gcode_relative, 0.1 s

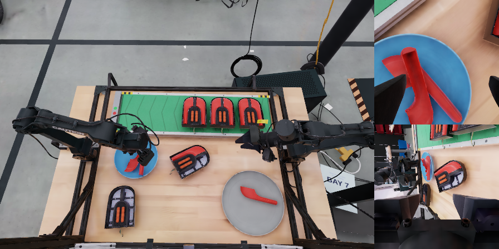R -4 -201 202, 0 87 -50, -1 -50 -87, 59. L -6 191 120, 13 -34 -93, -67 -73 17, 79. Camera -299 3 1034, 41 1 -91, 1 -100 0

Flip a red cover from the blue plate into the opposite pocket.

T1 G91 G1 X0.0 Y0.0 Z0.0 A0.0 B0.0 C0.0 S59.9
T2 G91 G1 X1.2 Y3.2 Z-0.4 A3.3 B-1.1 C3.6 S79.8
